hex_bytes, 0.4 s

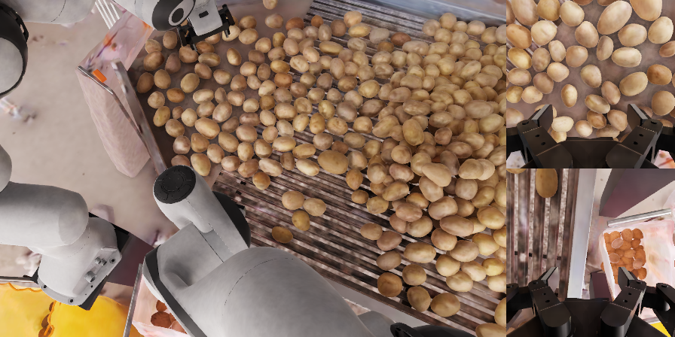R -87 864 160, 10 99 -7, -30 -3 -95, 71. L -116 812 684, 8 99 14, -92 13 -38, 85. Camera 995, 0 93 36, 100 0 0

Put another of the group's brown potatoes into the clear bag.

BE636881682B75D9911AB7FC7FA7FD800800800000
